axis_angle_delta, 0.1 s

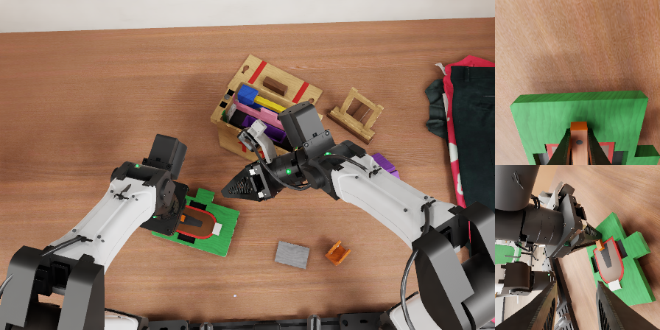R 259 53 155, -13 88 -46, 47 -35 -81, 32. L 244 183 45, 6 1 -100, 94 -33 5, 12. Camera 24 31 896, 36 -1 -93, -4 -100 0

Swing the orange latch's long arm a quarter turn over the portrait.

right position: -0.5 1.7 2.0; rotation: 0.76 0.48 0.43 7.1; gripper: 3.2
left position: -1.8 1.0 2.0; rotation: -0.50 -0.61 -0.62 9.5; gripper: 0.0
